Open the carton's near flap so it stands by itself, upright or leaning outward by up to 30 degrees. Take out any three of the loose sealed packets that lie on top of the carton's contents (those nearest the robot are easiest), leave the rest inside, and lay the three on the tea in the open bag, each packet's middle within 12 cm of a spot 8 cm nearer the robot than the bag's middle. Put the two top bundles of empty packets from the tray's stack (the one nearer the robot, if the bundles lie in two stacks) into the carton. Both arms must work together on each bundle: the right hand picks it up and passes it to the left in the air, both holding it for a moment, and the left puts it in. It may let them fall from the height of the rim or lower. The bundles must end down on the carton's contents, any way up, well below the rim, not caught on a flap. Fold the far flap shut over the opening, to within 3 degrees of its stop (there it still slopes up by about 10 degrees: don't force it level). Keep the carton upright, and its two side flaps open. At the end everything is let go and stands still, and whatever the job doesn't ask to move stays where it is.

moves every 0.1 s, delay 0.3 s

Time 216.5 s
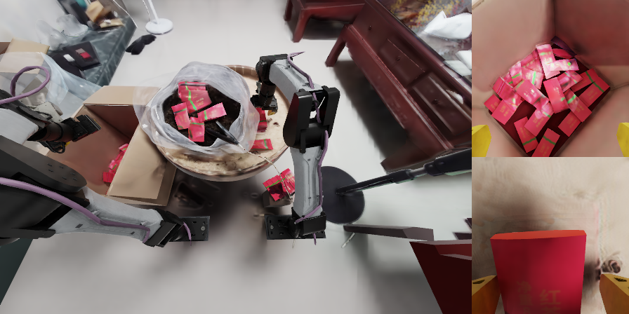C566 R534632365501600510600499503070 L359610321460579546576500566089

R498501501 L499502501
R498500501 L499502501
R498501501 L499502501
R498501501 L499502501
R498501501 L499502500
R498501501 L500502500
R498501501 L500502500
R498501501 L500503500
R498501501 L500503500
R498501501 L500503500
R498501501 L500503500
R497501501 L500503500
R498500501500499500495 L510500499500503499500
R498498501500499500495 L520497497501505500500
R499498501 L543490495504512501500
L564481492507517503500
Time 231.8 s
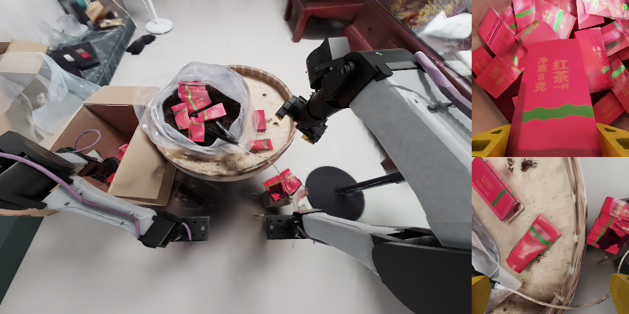C566 R549592316502594533577520439084 L351666306467589530565499576052

L497511499
L499508498
L499508498
L500508498
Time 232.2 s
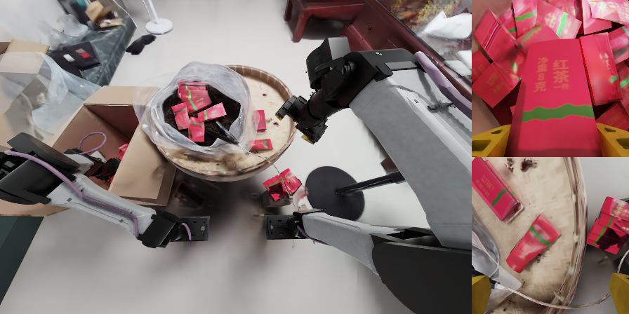C566 R549592316502594533577520439084 L348671308464588531564499577052

L500509497498498499500
L501508497
L502506498
L501503499
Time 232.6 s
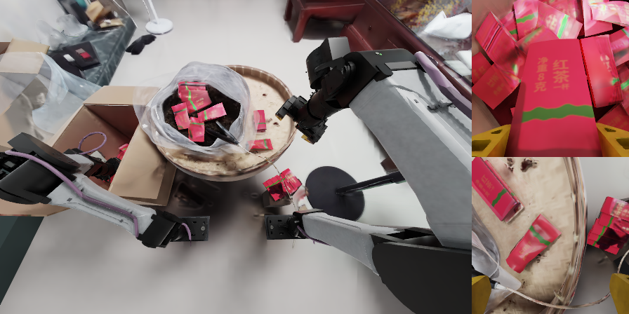C566 R549592316502594533577520439084 L348671308464588531564499577052

hold
hold
hold
hold
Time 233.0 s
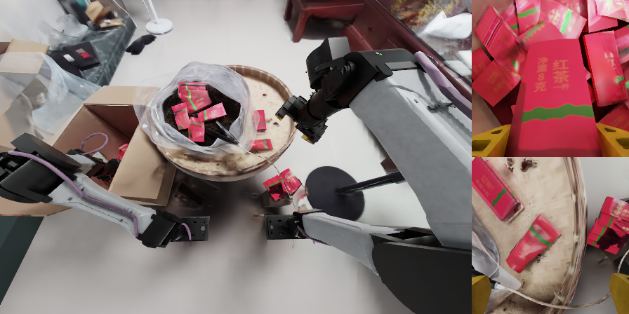C566 R549592316502594533577520439084 L348673308464589529563500578052

hold
L502501502500500500528
L502502504500500500528
L502502504500500500517
L501502503
L501491500500501500500
